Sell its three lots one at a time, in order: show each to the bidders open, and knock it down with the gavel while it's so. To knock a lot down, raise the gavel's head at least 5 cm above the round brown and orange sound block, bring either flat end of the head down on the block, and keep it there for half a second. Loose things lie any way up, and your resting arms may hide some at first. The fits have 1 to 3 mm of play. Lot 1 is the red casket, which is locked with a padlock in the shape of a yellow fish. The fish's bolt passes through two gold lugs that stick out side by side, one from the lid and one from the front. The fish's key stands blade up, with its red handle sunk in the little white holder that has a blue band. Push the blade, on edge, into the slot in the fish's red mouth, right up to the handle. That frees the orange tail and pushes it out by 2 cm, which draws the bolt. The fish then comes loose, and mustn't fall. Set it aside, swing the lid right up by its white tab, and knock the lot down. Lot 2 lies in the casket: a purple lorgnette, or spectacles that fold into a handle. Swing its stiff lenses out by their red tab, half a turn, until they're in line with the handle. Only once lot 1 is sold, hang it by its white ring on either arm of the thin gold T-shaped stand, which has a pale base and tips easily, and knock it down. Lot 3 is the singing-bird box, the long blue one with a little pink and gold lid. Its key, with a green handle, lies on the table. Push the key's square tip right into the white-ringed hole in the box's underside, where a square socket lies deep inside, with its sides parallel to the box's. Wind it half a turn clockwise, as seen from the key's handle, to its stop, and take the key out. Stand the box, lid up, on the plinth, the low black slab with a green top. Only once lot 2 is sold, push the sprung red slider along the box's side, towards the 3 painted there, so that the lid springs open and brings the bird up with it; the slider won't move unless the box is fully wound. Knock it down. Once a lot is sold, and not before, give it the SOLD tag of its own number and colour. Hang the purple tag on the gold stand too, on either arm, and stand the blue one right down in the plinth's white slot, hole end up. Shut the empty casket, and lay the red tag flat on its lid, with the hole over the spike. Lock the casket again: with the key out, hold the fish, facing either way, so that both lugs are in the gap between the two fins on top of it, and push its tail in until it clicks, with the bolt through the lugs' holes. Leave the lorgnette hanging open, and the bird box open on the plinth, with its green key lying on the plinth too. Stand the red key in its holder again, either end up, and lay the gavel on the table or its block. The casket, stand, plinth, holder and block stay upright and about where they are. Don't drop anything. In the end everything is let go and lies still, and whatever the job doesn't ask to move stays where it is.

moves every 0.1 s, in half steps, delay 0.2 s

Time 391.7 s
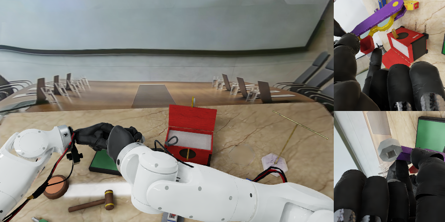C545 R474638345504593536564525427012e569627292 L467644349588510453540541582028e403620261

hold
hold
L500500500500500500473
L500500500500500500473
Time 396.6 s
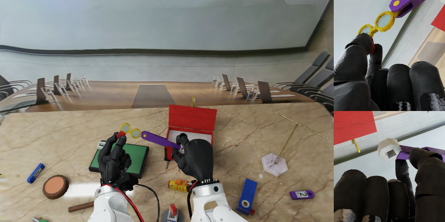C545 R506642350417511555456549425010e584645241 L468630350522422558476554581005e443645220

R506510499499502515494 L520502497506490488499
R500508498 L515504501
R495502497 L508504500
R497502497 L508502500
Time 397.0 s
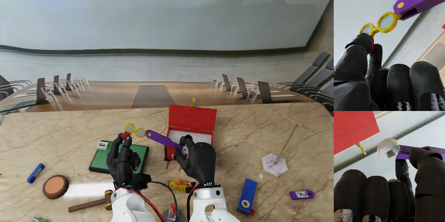C545 R508644350418502557449544426010e581646239 L470630349511417555473551582005e451646221

R497500497 L508502500
R497500497 L508502500
R495500497 L506502501
R495500497 L506502501
R497500497499500502529 L506502501
R497502497499500502529 L506502499
R497502497500500502518 L504502499
R499506496
R497510497490496502500 L495490505505506505499
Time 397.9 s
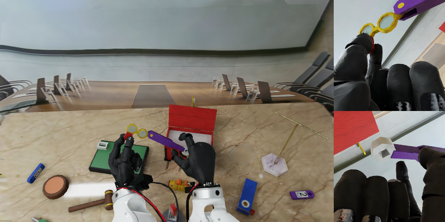C545 R507643350418501557449543426031e580646239 L472630349511418556474552581004e451646221

R493510496482492504500 L492480510511512510499
R491502496483490506500 L489476513513514513499
R491498498483490508500 L491476512514516515499
R490496500483488508500 L490476511514516515499
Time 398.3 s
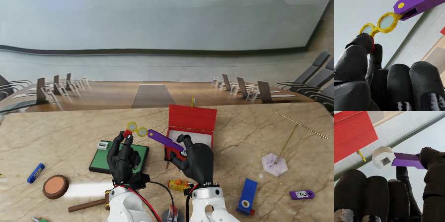C545 R505645349414505552452532418031e582645238 L471627351521415548478544587004e445646223

R488494501485488508500 L490476511513516513499
R488490503487488507500 L493476512513516513499
R486488503487488507500 L493474512514516515499
R487484505487488507500 L492474510513516513499
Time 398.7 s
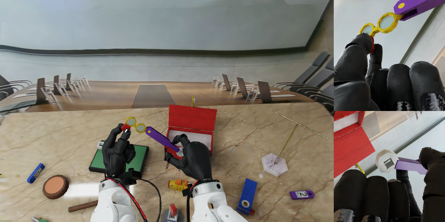C545 R502646348410506544458520412031e583645239 L471623352533414539485536592004e438645227

R485484506488486509500 L492474510513514513499
R487482507490486509500 L494476510513514513499
R487482507490486509500 L494474510513516513499
R486480509490486509500 L494474510514516515499
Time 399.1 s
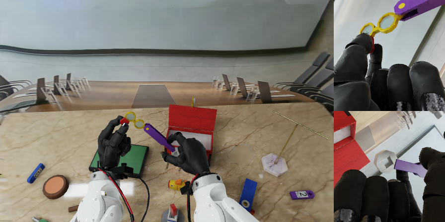C545 R498644348406504534467508406031e584645241 L470618354544414526494526596004e431644232

R486480509492484508500 L494474510514516515499
R488478509492484508500 L496476507511516514499
R488478511492484508500 L497474507511514514499
R485474514494484508500 L497474507513514513499
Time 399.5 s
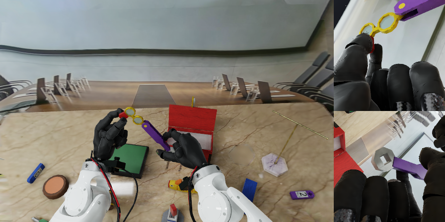C545 R495642349402501522478497402031e584645245 L470613355555417512504517598004e425642238

R485472516494484508500 L497474507513516513499
R493480512497492505500 L496484507508508508499
R500488510 L495492505
R501498506
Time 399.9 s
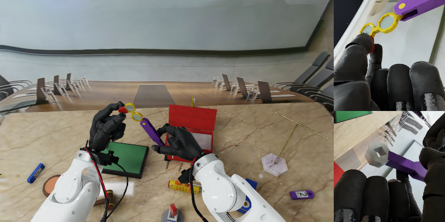C545 R491638350401497511489492401031e584644249 L470609356562421500512510599004e421640242

R501498506
R501496506
R503496505
R503498503
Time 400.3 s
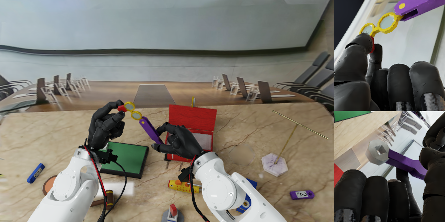C545 R491638350401497511489491401031e584644249 L470609356562421500512510599004e421639243

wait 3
R505502503500498502500
R510504506501498504500
R509504504
R504502501
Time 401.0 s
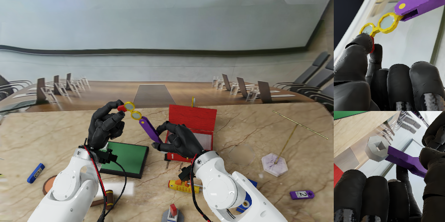C545 R492638351401495511490492401031e584644249 L470609356562421500512510599004e421639243

hold
hold
hold
R500502498500500500467
R500502498500500500467
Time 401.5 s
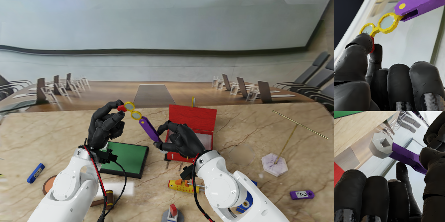C545 R493638351401495511489492401031e585644249 L470609356562421500512510599004e421639243

R500502498500500500494
R500502498500500500494
R500502498500500500494
hold
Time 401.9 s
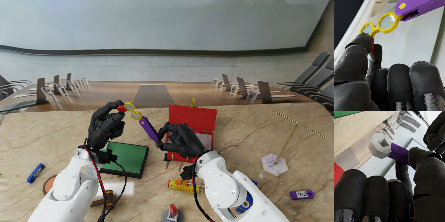C545 R493638351401495511489493401011e585644249 L470609356562421500512510599006e421639243

hold
hold
hold
L500500500500500500526
L500500500500500500526
L500500500500500500517
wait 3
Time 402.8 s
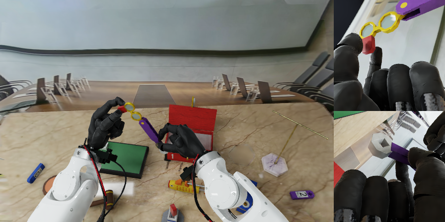C545 R493638351401495511489492401011e585644249 L470609356562421500512510599024e420639243

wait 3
L469542497501500504500
L439582496500500508500
L434604491496496534500
L446598480494494555500
R552496521505496486494 L450586471496496563500
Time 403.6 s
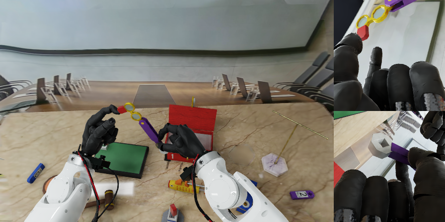C545 R493638351401495511489492401011e587643250 L462621355569428500511511599024e416637241

R604494541512494471494 L454582470496496563500
R637484560518498463494 L458578471497496564500
R632484555518496463494 L460576468499496564500
R628490554521496456494 L460576468498496562500
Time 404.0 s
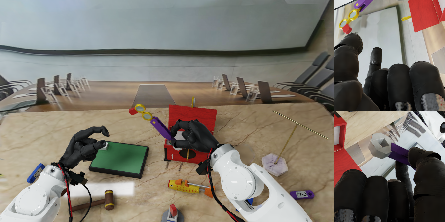C545 R509638357401511507493499400011e596638252 L454638349594466504502515599024e406629235

R626494555525494447494 L460578468496496563500
R607496547525492441494 L462576468496496563500
R592500540527492438494 L462574468496498561500e475462471
R571504531527492438494 L464576467496498561500e479464472
